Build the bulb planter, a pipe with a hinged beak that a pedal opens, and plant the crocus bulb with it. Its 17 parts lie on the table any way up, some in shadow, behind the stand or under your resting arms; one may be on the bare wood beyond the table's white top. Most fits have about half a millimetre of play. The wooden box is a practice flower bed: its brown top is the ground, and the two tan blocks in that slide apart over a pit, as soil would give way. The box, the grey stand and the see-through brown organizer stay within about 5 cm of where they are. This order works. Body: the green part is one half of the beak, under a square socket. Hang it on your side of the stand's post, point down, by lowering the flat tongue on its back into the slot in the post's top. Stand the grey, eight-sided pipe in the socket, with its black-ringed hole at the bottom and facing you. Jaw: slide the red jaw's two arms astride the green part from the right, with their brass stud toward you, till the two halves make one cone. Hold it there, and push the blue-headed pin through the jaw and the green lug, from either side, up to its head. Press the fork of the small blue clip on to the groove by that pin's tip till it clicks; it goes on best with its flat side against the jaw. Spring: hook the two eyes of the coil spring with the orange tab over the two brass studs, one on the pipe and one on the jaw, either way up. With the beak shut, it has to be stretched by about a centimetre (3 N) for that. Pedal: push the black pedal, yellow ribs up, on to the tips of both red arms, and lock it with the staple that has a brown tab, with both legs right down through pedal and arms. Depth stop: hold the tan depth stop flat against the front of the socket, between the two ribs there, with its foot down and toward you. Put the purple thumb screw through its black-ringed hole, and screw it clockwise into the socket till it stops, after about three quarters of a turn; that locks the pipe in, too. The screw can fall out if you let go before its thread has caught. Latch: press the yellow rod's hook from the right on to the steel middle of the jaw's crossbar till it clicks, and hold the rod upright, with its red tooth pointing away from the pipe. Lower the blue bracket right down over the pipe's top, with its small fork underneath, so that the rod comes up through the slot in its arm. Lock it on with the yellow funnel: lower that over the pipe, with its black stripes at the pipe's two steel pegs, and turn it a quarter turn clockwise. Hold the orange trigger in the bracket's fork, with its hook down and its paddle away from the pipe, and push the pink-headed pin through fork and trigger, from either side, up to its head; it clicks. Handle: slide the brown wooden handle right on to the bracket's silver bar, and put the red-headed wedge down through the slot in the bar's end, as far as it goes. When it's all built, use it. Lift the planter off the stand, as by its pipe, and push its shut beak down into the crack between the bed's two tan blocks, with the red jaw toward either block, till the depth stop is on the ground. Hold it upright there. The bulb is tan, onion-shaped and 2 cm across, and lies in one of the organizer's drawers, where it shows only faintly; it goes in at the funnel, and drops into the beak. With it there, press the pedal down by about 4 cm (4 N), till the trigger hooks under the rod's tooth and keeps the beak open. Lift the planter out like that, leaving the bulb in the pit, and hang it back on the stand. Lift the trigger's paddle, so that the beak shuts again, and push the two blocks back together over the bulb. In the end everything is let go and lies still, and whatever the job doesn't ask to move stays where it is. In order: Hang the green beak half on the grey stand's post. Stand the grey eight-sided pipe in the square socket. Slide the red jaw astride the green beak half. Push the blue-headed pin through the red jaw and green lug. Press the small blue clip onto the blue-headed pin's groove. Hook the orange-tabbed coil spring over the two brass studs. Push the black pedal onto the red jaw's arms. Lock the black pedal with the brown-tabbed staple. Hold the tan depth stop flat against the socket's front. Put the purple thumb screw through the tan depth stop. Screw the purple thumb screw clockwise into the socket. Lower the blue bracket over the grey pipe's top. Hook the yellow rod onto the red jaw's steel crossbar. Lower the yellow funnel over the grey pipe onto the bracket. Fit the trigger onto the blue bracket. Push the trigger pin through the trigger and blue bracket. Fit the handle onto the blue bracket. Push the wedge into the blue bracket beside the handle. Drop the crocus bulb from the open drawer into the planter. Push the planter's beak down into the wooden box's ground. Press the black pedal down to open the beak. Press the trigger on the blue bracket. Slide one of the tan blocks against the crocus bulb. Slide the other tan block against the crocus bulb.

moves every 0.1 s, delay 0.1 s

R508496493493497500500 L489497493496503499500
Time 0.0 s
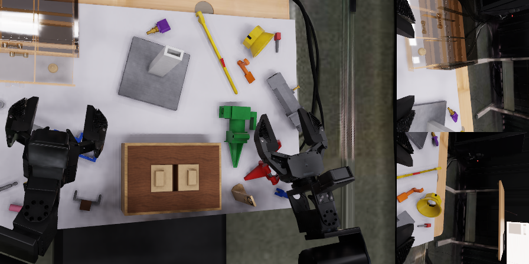C572 R609680272484527595599501517083e628654127 L497678272510557582599500487082e474668154

R515493485486494501500 L478494486491505498500
R522484484485492500500e538496510 L466487487491504498500
R523484485486492499500e542501520 L463487485490506498500e433469516
R528484486486493497500 L461487483488506498500e428457507
